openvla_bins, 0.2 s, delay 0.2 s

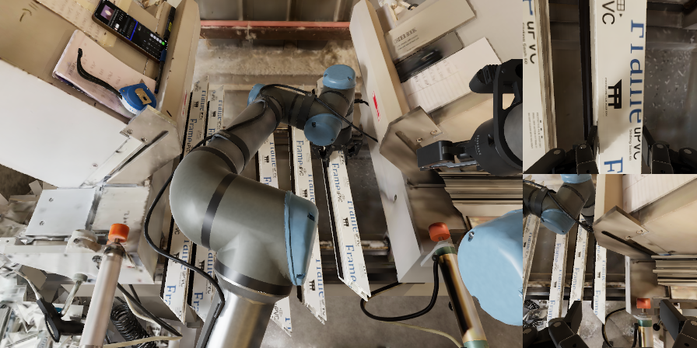R 297 -15 591, -4 16 99, 100 -1 5, 87. L 221 -36 1105, 14 59 79, 99 -10 -10, 48. Camera 975, 2 -60 -80

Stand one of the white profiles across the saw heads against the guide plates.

128 128 128 128 128 128 255 128 127 126 128 128 129 25
